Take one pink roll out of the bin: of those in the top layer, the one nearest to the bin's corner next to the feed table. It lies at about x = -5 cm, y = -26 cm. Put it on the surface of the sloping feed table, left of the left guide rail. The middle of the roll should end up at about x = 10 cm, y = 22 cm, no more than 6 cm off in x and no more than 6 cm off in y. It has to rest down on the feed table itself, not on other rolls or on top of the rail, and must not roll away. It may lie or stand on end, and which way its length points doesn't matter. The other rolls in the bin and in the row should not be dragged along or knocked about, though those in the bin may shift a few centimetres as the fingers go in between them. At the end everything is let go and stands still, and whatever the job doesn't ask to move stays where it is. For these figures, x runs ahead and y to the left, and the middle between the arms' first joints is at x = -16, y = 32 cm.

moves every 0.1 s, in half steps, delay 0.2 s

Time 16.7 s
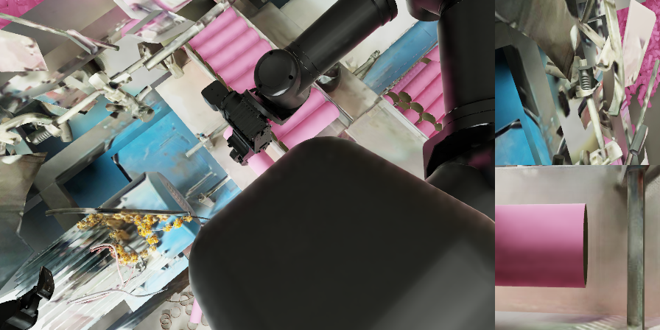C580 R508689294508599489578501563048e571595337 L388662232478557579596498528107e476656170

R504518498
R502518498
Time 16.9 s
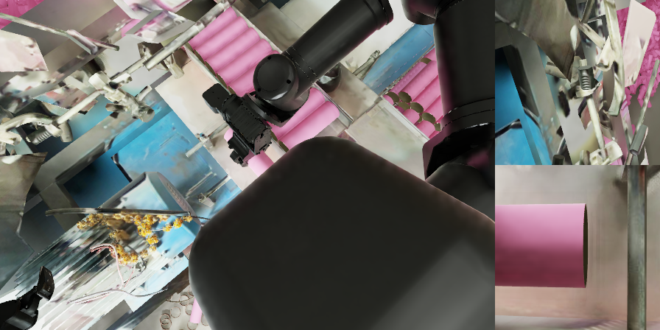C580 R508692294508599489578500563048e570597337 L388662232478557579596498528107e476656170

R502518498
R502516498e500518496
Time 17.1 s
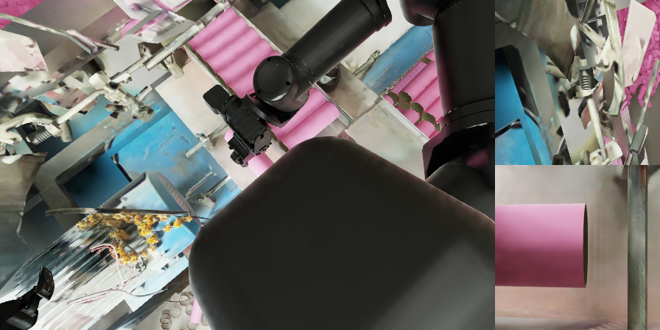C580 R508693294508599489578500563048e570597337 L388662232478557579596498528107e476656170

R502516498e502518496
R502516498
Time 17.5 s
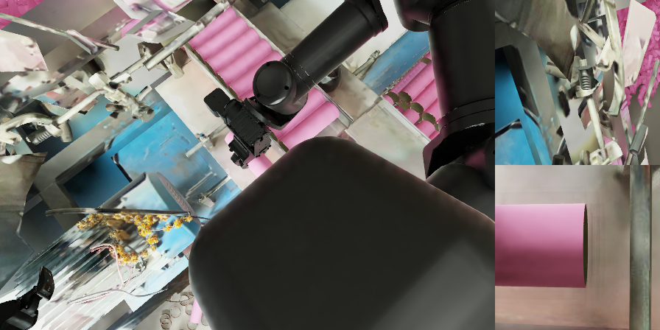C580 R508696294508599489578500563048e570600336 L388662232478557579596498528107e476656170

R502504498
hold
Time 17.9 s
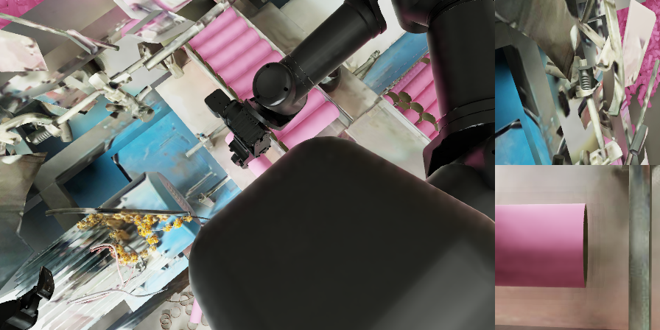C580 R508698294508599489578500563048e569601336 L388662232478557579596498528107e476656170

R502500500500502498525
R502500500500500500520
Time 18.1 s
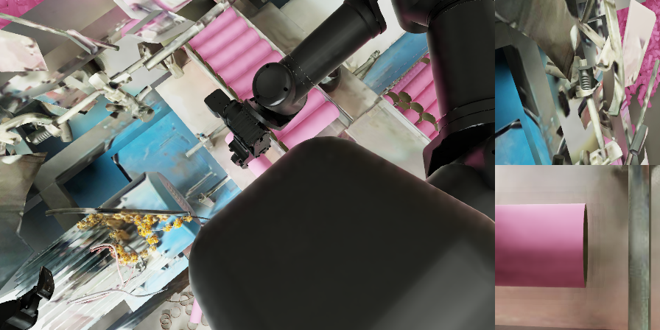C580 R508698294508599489578500562050e569601336 L388662232478557579596498528107e476656170

R500500500500500500506
hold
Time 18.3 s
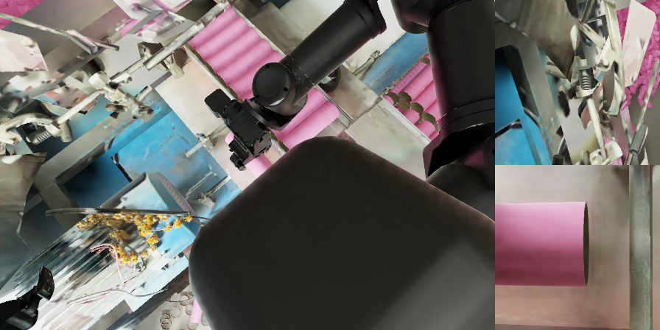C580 R508698294509599489578500562069e569601336 L388662232478557579596498528107e476656170

hold
hold
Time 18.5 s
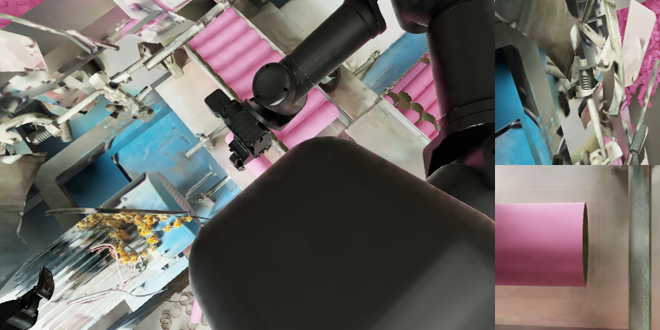C580 R508698294509599489578500562072e569601336 L388662232478557579596498528107e476656170

hold
R500482500
R500462500
R496434502
R494418504
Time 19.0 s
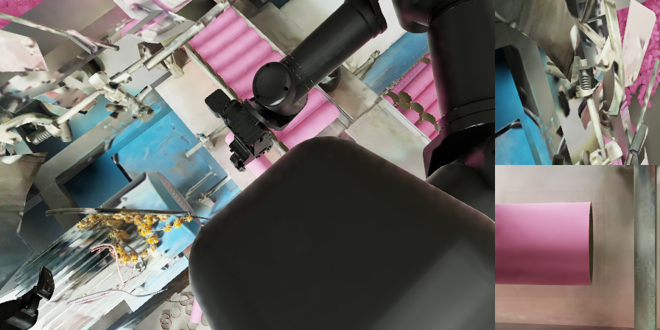C580 R509696293510599489578500562072e570600336 L388662232478557579596498528107e476656170

R492408505
R494404504
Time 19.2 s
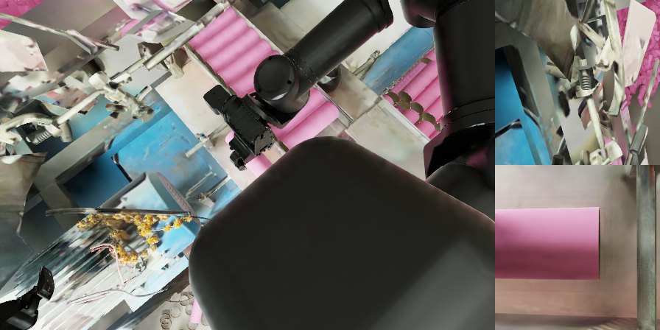C580 R509689293510599488578499562072e571597337 L388662232478557579596498528107e476656170

R494418504
R494432504
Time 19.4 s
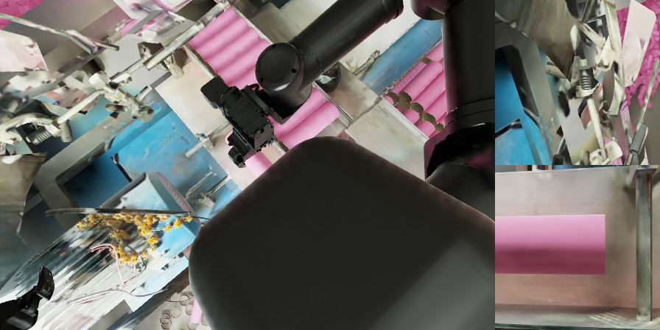C580 R509678293510599488578499562072e574592338 L388662232478557579596498528107e476656170

R496462502
R496486504
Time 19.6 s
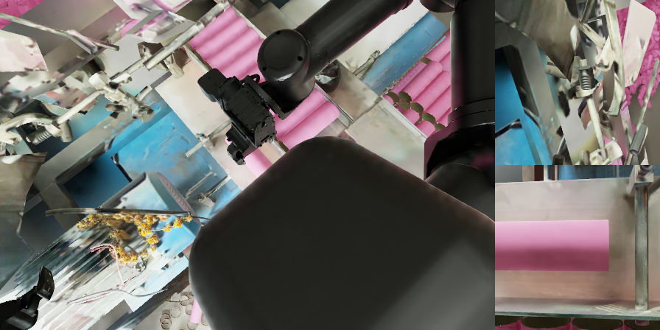C580 R508672293510599488578500562072e575590338 L388662232478557579596498528107e476656170

hold
hold
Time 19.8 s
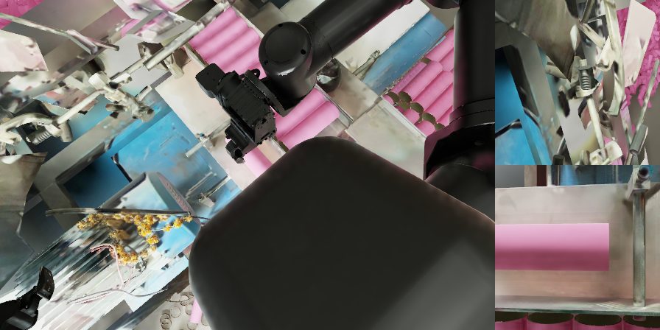C580 R508669293509599489578500562072e576588338 L388662232478557579596498528107e476656170

hold
hold
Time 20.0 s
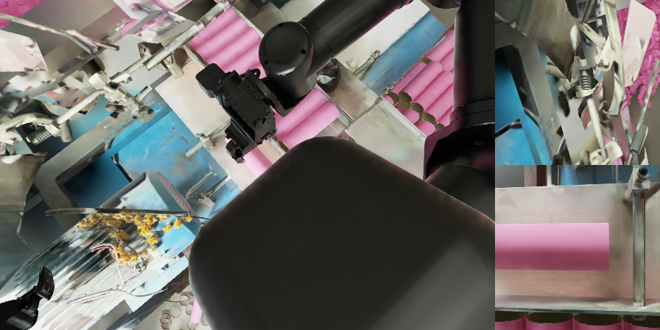C580 R508669294509599489578500562072e576588338 L388662232478557579596498528107e476656170

hold
hold
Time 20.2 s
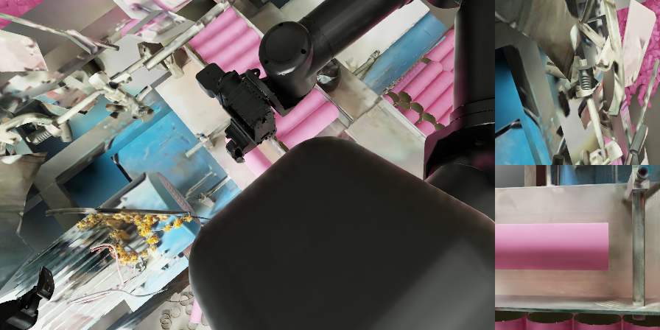C580 R508669294509599489578500562072e576588338 L388662232478557579596498528107e476656170

hold
hold
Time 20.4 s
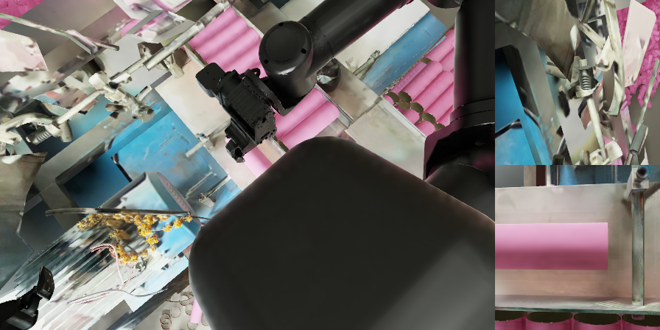C580 R508669294509599489578500562072e576588338 L388662232478557579596498528107e476656170

hold
hold
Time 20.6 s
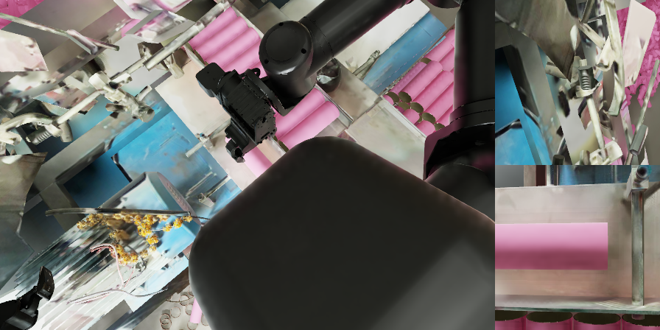C580 R508669294509599489578500562072e576588338 L388662232478557579596498528107e476656170

hold
hold
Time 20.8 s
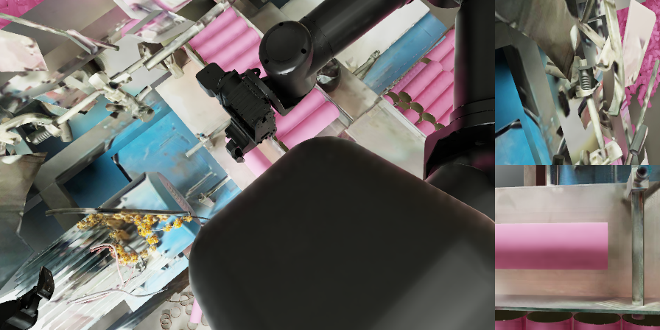C580 R508669294509599489578500562072e576588338 L388662232478557579596498528107e476656170

done
